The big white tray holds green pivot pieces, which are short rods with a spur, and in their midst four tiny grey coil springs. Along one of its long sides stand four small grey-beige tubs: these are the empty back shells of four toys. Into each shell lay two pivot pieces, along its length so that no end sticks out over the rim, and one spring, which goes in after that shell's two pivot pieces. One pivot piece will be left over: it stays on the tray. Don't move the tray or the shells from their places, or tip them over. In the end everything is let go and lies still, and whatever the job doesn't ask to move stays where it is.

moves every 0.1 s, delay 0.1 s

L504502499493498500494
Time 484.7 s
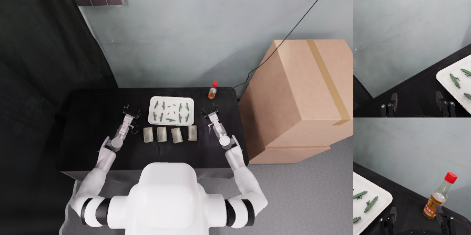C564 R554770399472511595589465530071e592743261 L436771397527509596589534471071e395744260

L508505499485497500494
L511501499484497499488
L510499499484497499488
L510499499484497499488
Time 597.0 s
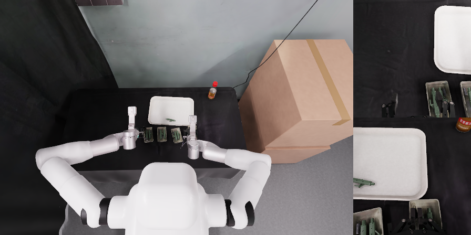C564 R526791371501567574600500498004e595718294 L443777365496581559600500506070e378691294

hold
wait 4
R500500500500500500514
R500500500500500500509
R500500500500500500506
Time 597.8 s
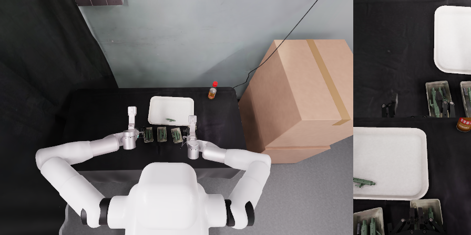C564 R526791370501567574600500498013e595718295 L443777365496581559600500506070e378691294

hold
hold
hold
R500489499
R501478499
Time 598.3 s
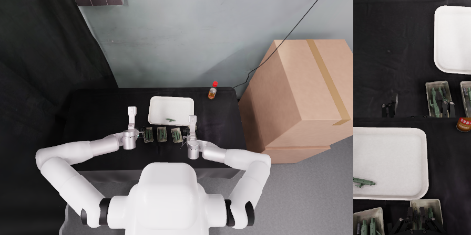C564 R526791370501567574600500498013e596717294 L443777365496581559600500506070e378691294

R506467489500500500540
R511463477501500500540
R509475479501500500540
R506487487500500500528
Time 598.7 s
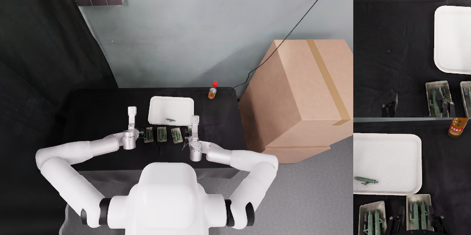C564 R529779363501567574600500498054e601713292 L443777365496581559600500506070e378691294

R504493492500500500517
R504495494500500500507
R504496494
R504496494
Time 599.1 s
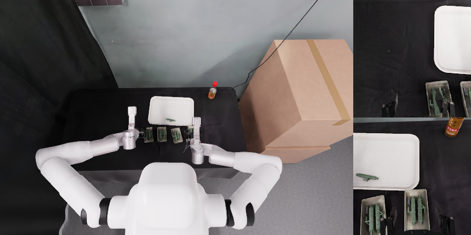C564 R530777360501567574600500498070e603712290 L443777365496581559600500506070e378691294

R504496494
R503496494
R502497497
hold
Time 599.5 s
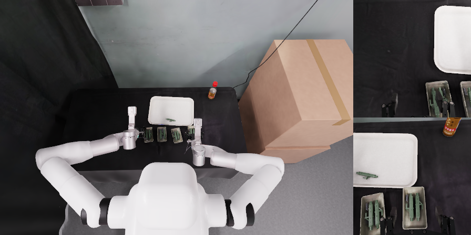C564 R531776358501567574600500498070e605711289 L443777365496581559600500506070e378691294

hold
hold
hold
hold
